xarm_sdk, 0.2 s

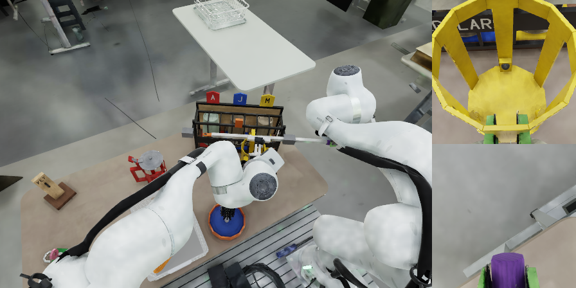R 329 -629 181, -14 -22 -97, -85 52 0, 24. L 398 -298 158, 57 -36 -74, -53 -85 1, 17. Camera 21 49 943, 53 -27 -80, -45 -89 0
right.set_servo_cartesian([329.2, -629.4, 181.4, 179.9, -15.0, -121.5])
right.set_gripper_position(250)
left.set_servo_cartesian([397.5, -298.2, 158.3, 179.3, -42.3, -31.5])
left.set_gripper_position(171)

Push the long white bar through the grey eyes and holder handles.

right.set_servo_cartesian([329.1, -629.4, 181.5, 180.0, -15.0, -121.5])
right.set_gripper_position(5)
left.set_servo_cartesian([382.0, -327.0, 157.7, 179.4, -42.4, -31.3])
left.set_gripper_position(5)
